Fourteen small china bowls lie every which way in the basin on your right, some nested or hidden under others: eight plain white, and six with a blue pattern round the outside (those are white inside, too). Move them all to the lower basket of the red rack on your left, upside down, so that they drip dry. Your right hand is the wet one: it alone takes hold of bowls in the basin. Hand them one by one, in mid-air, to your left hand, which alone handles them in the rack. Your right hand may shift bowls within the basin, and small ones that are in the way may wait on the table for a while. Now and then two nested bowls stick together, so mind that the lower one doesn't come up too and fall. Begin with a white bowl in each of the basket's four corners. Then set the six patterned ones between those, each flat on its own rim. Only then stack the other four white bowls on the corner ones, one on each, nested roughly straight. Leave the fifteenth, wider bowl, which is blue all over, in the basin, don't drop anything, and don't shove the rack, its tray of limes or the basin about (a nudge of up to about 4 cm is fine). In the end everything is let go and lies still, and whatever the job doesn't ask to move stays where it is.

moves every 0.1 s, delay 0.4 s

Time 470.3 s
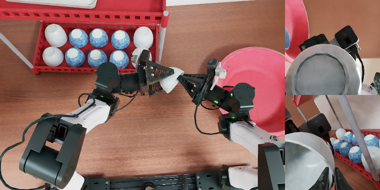C571 R526669329414501551545548575006 L521663324599498511499400496096

R501504500 L502502500500501500460
R501504500 L502501500500501500460
R501504500 L502501500
R501504500 L502501500
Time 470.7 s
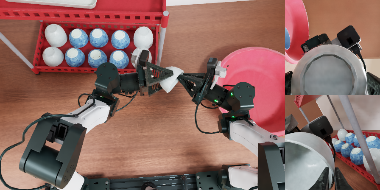C571 R526668329413500550544548576006 L520664324599498512499400496077

R501504500 L502501500
R501504500 L502501500
R501503500 L502501500
R501503500
R501503500
R501502500
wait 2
L500498501
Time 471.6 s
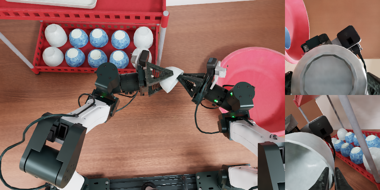C571 R526668329413500550544548576006 L520664324599499512499400497077

L500498501
L500498501
L500498501
L500498501
L500498500
L500498500
hold
L500498500
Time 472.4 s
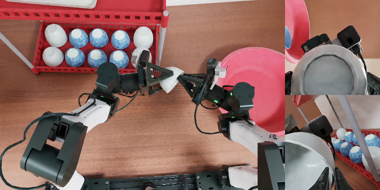C571 R526669329414501551545548575006 L521665324599499511499400497077

L500498500
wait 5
R499500499501500500522
R499500499501500500522
R500500499500500500516
hold
hold
hold
R515496494500504499500 L487503500501496501490
R530493489501507498500 L473505501501491502490
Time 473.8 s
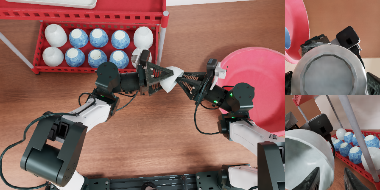C571 R526669329414501551545547576026 L521664324599498511499400496077

R540489485502517493500 L454509502507473508490
R540489484502523488500 L442512502512457513490
R535480485506524483540 L439512504519451521490
R534471493509525479540 L436515511520449527490
R532471494507524474540 L429522524516453531490
R531467494506523470531 L422526532511456532490
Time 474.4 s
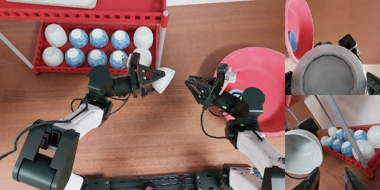C571 R534670326419506558553551568027 L515666324598501518502400498077

R534469493503522465519 L416522543507462532490
R536471493501521462505 L414516546505467531490
R536476497500518463500 L415516547502472532490
R534478498500515466500 L419520546498476533490
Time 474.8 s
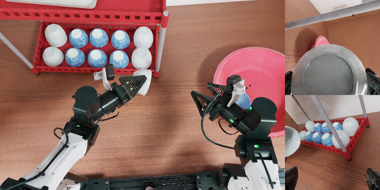C571 R544668318440527575578542547084 L495669326575517564530405489077

R524490501498510478500 L420530540492478534490
R513502503496506488500 L419531537489480534490
R506503503497504495500 L418524536489481534490
R502498502 L417521536488482534490
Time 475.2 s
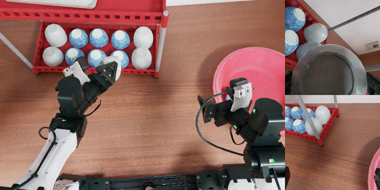C571 R551665313463548579593518532096 L471674339545531584556417501077

R501494501 L417523534484484534490
R500494501 L416525532481484533490
R499494501 L420523529480486531490
R498494501 L424521526480488529490
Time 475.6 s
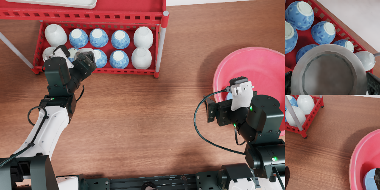C571 R556666313479558579597502525096 L447684352514551585576439524077

R498494501 L440518522482492525490
R499493501 L453516519483494522490
R500494501 L471512510488496515490
R500496501 L482508502492497510490
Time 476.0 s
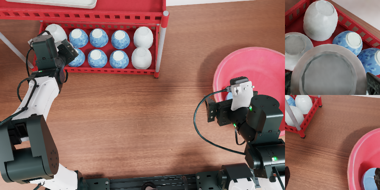C571 R556666313480558579597501524096 L420692366481566572585474546077

L488506496495498506490
L491505496496498504490
L492506496496498503490
L492506497497497503490
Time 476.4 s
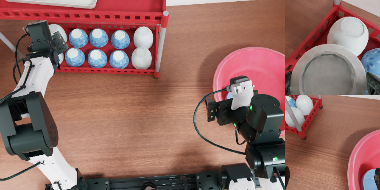C571 R556664313480557579597501524096 L408696373466571562585495552077

L493506497497498502490
L495506497498498501490
L497503498
hold
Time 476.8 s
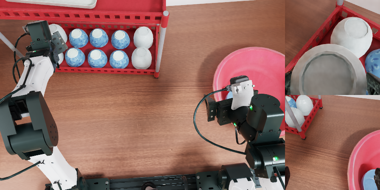C571 R556664313480557579597501524096 L407695372464571561585499552077

hold
hold
hold
L502515497500498498490
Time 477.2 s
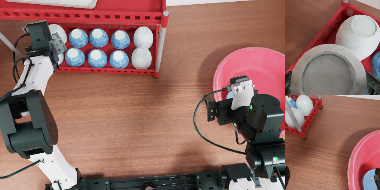C571 R556664313480557579597501524096 L405697372462572559585501553077

L503529493501496496490
L503535491500496496490
L505542486497496495490
L504540488497497496490
L504531490498497497490
L504526490498498498490
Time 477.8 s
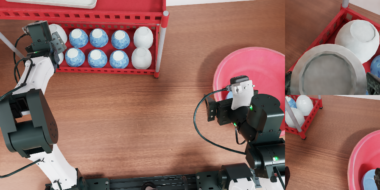C571 R556664313480557579597501524096 L405698373461569561584499554077

L502513495499499499490
L501503500499501501490
L501502500
L502502500
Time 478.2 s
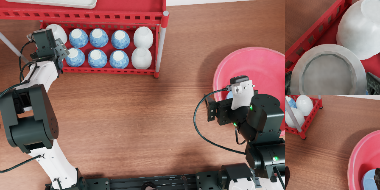C571 R556664313480557579597501524096 L405707372461571559583498556077

L502501500500501500514
L502501500500501500512
L502501500500501500510
hold
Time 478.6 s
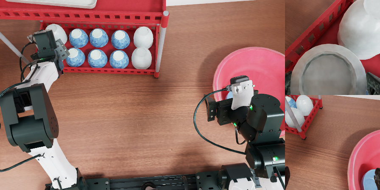C571 R556664313480557579597501524096 L405708372461570559583498556077

hold
hold
L504492493499500500500
L507483487499498500500
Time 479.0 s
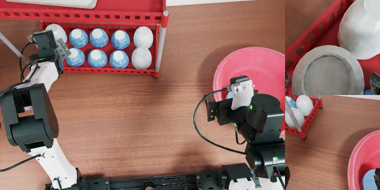C571 R556664313480557579597501524096 L405708372461571559583498556088

L514476479
L519466474502499500500
L519470477
L515481482
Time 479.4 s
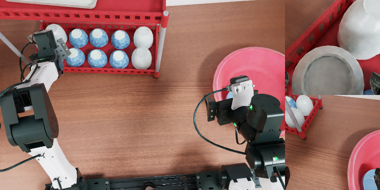C571 R556664313480557579597501524096 L405708371461571558583499556088

L510493483
L510499482499499498500
L510496483
L509493487
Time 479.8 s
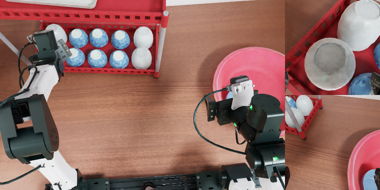C571 R556664313480557579597501524096 L408699366460570560583500556088

L508493490
L507496491
L507497490
L505496493
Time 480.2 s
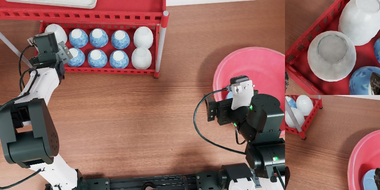C571 R556664313480557579597501524096 L409699363460571559583500556088

L502497496
L501500498
L501502498
L501502499
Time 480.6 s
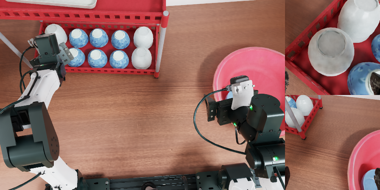C571 R556664313480557579597501524096 L411698362461571559583499556088

hold
hold
hold
L536490477501519501500
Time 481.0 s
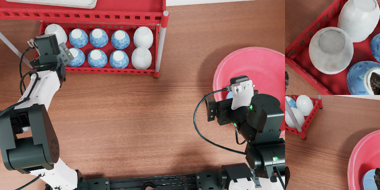C571 R556664313480557579597501524096 L411698361461571559582498557088

L572481454501538501500
L591472445503548501500
L592467450505550501500
L583478452503546502509
L578486453502543502509
L567488461503537502505
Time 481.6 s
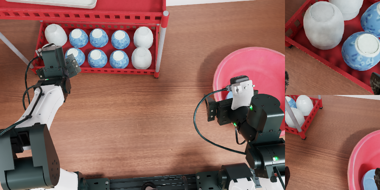C571 R556664313480557579597501524096 L420698351467572561588500547088

L558489465503532501500
L543492474502523501500
L532495479501517501500
L519499489500510501500
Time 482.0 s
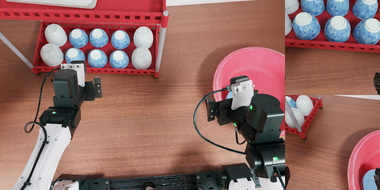C571 R556664313480557579597501524096 L447686334499567574600499502096

L510502495500506500500
L505505499499504500500
L504505499499504500500
L505503500499504500500
